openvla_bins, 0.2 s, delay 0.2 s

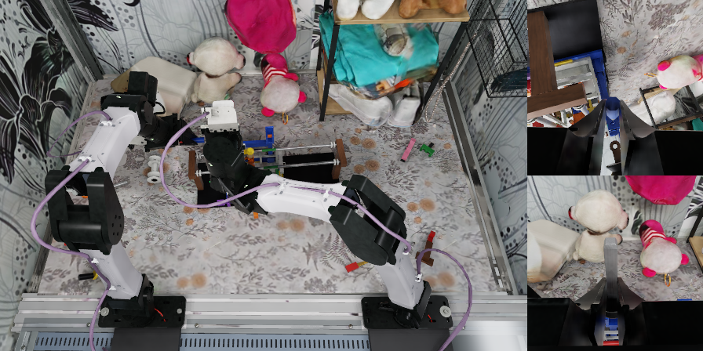R -89 -134 900, -5 -88 47, 100 -6 0, 10. L -188 -91 988, 28 19 94, -6 -98 21, 13. Camera 963, -3 -49 -87

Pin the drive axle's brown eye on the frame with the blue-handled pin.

128 128 129 128 128 128 0 128 128 128 128 128 128 0
